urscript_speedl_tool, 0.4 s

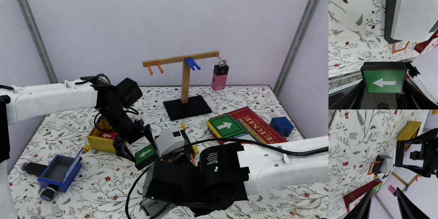R 28 478 310, -18 67 72, -58 -67 47, 47. L -68 518 400, 51 82 -25, 85 -44 30, 74. Camera 647, -1 65 76, 100 1 0

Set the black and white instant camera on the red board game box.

speedl(in_tool([-0.051, 0.045, 0.099, 0.58, 0.29, 0.21]), a=5) # right
rq_move(125) # right
speedl(in_tool([0.027, -0.033, -0.122, -0.05, 0.34, -0.20]), a=5) # left
rq_move(91) # left
